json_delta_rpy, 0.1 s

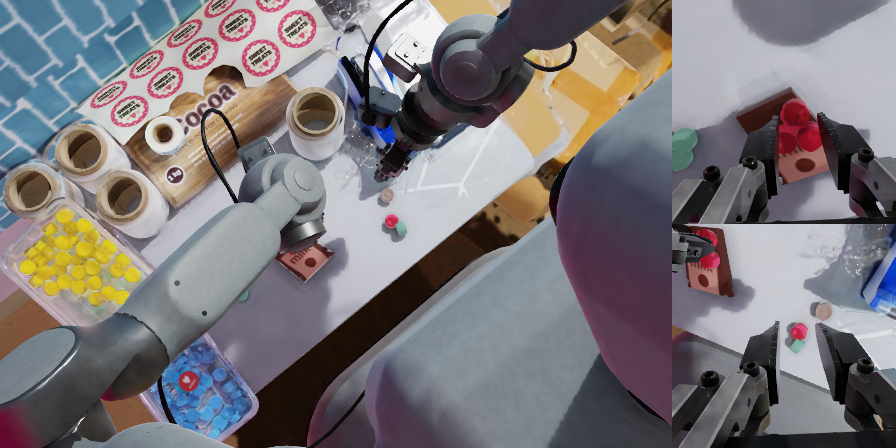R 268 -76 133, 0 31 -95, 29 -91 -30, 26. L 292 71 49, 0 0 -100, -23 -97 0, 25. Camera 101 143 1280, 13 -10 -99, -62 -78 0

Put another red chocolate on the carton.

{"right": {"grip": 0.27}, "left": {"position": {"x": 1.1, "y": 14.5, "z": -0.6}, "rotation": {"roll": 0.3, "pitch": -0.1, "yaw": 1.1}}}
